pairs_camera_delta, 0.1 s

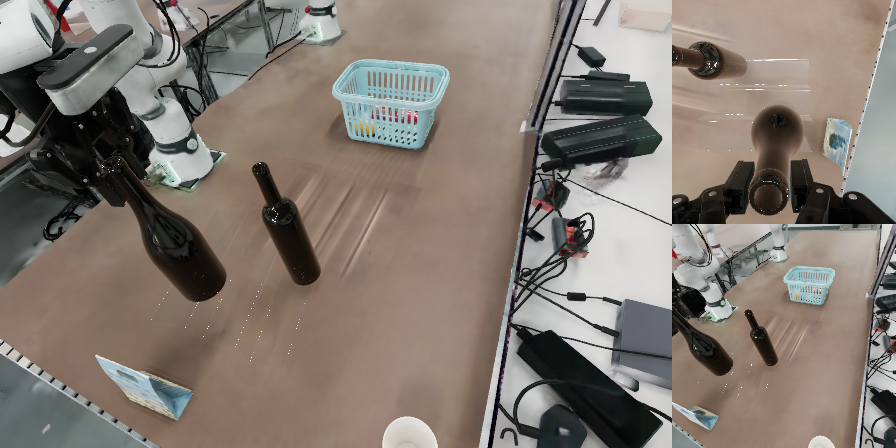R -285 -55 495, 13 64 76, -19 77 -61, 30. Camera 742, -11 -65 -75

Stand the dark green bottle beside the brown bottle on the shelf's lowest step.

position x=+46 y=+9 z=-15 rotation rx=-0.3 ry=+0.5 rz=+2.2 grip=-30
